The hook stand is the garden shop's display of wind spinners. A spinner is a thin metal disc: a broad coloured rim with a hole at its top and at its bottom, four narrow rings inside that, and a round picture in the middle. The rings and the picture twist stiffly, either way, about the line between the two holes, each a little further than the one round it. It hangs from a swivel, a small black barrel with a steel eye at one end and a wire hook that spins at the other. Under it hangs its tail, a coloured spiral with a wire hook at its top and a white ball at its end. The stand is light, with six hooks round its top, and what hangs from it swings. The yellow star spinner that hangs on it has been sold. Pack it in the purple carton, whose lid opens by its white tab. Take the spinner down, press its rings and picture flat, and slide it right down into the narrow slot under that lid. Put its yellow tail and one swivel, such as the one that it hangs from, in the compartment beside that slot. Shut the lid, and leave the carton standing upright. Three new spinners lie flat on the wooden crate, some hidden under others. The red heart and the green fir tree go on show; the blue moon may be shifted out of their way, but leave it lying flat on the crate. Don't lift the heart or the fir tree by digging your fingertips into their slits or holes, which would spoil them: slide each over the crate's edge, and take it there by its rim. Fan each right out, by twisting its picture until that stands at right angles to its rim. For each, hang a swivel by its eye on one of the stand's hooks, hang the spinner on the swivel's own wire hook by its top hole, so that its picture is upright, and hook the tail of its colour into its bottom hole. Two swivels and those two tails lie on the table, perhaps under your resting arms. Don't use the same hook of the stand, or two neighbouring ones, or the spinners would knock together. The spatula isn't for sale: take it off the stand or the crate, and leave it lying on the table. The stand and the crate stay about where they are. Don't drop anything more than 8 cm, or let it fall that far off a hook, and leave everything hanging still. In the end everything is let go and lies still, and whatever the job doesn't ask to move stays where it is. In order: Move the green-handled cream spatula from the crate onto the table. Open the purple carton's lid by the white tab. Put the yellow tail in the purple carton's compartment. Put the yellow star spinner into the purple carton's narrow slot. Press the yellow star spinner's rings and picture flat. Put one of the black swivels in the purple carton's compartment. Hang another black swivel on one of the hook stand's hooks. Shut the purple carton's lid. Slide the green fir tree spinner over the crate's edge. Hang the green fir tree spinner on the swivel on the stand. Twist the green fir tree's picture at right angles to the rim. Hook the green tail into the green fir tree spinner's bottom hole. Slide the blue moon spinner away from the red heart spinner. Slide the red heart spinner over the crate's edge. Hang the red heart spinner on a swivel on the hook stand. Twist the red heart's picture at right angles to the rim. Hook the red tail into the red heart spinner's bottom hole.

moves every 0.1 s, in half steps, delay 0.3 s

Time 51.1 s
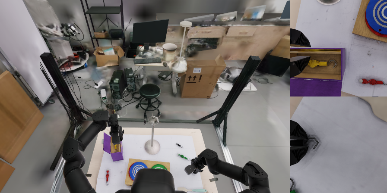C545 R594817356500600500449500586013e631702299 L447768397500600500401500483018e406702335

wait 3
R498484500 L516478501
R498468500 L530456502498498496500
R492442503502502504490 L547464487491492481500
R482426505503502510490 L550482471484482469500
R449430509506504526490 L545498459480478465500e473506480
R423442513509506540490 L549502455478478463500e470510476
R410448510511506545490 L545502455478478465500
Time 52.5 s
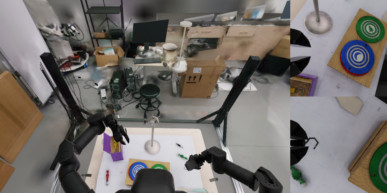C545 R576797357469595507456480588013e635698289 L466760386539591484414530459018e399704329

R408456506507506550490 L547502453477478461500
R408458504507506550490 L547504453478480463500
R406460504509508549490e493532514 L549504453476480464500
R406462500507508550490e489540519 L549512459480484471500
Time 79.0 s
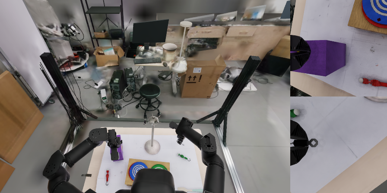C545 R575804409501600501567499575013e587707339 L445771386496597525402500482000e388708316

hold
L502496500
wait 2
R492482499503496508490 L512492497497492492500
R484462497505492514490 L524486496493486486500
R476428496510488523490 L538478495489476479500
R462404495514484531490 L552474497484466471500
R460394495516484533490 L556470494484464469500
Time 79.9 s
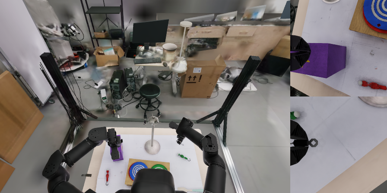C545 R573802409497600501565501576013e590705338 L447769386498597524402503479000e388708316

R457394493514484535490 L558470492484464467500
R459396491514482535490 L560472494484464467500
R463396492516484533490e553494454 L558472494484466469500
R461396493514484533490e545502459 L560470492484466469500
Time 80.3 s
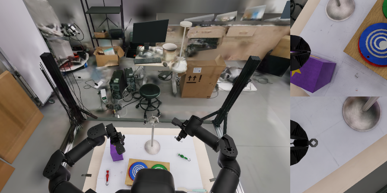C545 R566784408475596509555507583013e606698331 L457763385514598514413519454000e388708317

R457396493514484533490 L560470492484466467500
R461398493514484533490 L560470492484466467500
R463398490514484533490 L556472492482464469500
R465398492516484533490 L558470492482464469500
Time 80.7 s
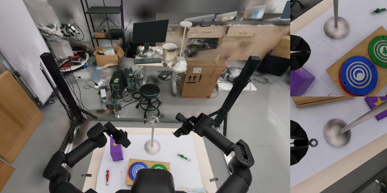C545 R557762406451586514542510590013e616695322 L469757384535593509435531430000e388710316

R463398490514484533490 L560470492484466467500
R465404492512486531490 L558470492484466467500e508530497
R466408494514486531490e504518494 L555470490484466469500e512536499
R466430496512490523490e498522500 L559470490484466467500
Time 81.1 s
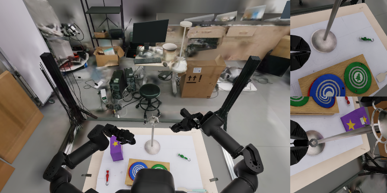C545 R548741404429569514528509596013e621694317 L481750383554584509465532412000e389712316

R464452500507494518490 L559468490484466467500
R456476503503494510490 L558470492482466469500
R458498507 L558468492482466469500
R466504506 L556466492484466467500
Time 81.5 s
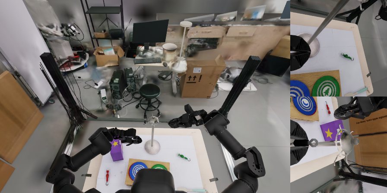C545 R541724403416554512518505598013e622696316 L493744382569570517497526403000e391719316

R476504504 L556466492484466467500
R488502501 L544476493486472473500
L532480494491480479500
L514490497495490490500
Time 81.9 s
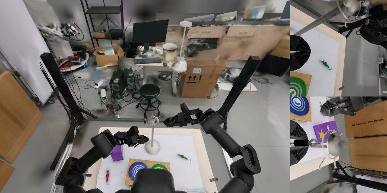C545 R533723404415551511516504599013e619697319 L504737381578556528527511404000e400731317

L506496498
hold
hold
hold
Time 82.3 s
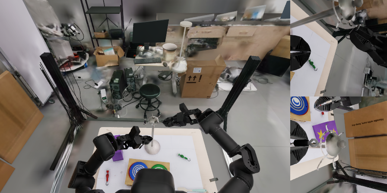C545 R532723404415551511516504599013e618697319 L510734380580549535539502408000e410742317

R500504500
R500506500
R498506500
R496508500
R494510500
R492510501
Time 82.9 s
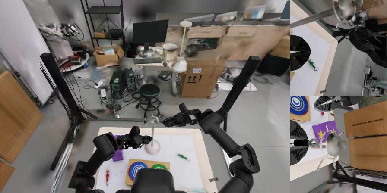C545 R532723404415551511516505599013e618698319 L510734380580549535539502408000e410742317

R492508501
R492508501
R492508503502500504490
R492508503503500508490
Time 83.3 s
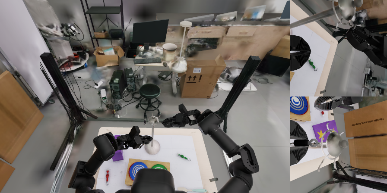C545 R531725404415551511516505599013e618699320 L510734380580549535539502408000e410742317

R492508501503500514490
R494506502503500518490
R498508502503500520490
R498506504503502520490
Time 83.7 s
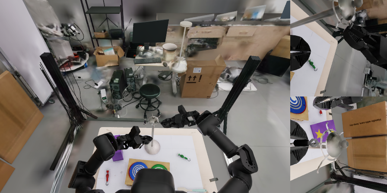C545 R529726404413547512515504599013e618701319 L510734380580549535539502408000e410742317

R496506504503502520490
R494504502503500522490
R494506502504500524490
R492506503506500524490
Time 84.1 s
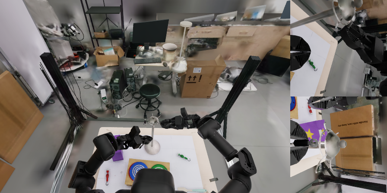C545 R527727405407534513515503599013e618706318 L510734380580549535539502408000e410742317

R492506503505500522490
R492504503503500522490
R492504503503500522490
R492504503503500522490e482544497
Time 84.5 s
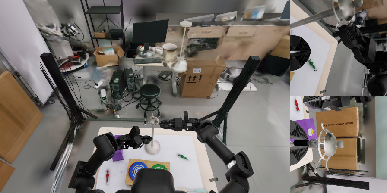C545 R525728405402517514514502599013e617713316 L510734380580549535539502408000e410742317

R494504502503500516490e482538497
R496502502503502512490
R498500502500502506490
hold
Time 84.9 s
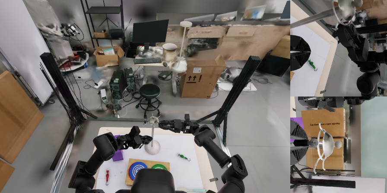C545 R524728405401501514514501599013e614720316 L510734380580549535539502408000e410742317

hold
hold
R500500502500500500522 L484492493
R500500500500500500522 L469482486
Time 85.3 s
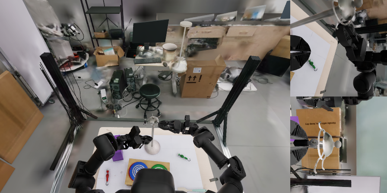C545 R523728406401498514514501599013e613723316 L510734380580549535539502408000e410742317

R500500500500500500518 L456504475505492492516
R500500500500500500508 L454530465511484483516e429532368
L455570451513476479536e427538306
L458588445514474475528
R516502497 L466600434512476473540
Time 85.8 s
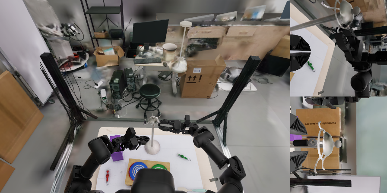C545 R523728406401498515515501599032e613723316 L503732377581543540543503410006e405743307

R530502496 L463602432510474473530
R550510493 L465604432508474471540
R559516486498502496500 L464604440508474471531
R542540473489510485508 L473586452505480480530
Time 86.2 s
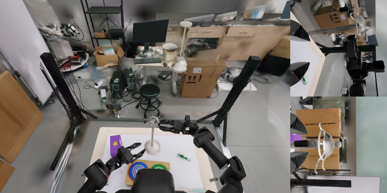C545 R525728405401497514514501599033e614722315 L494745369577520561561507421048e397748267

R517552459482516477508 L482562465503486486518
R492572440476516470512 L491528483502494494509
R479582431472520464508 L499516492
R475582427470520464512 Le508502495
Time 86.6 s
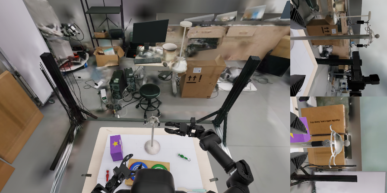C545 R534734402402505520520505598037e620720309 L488761360568501574574501432088e406747241

R473580426470518464509e520484469 Le508502495
R475576431472520464512e507496487
R476568437472520464509
R476564443472520464512
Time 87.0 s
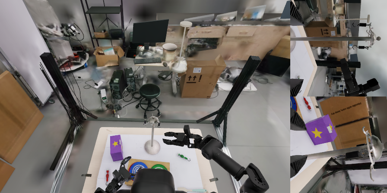C545 R531752390412536532540518590050e628713299 L487763359566500575575500434095e408748238

R473556452474520466508
R475554456472520466512
R475552460472520464509
R478548469472520464512
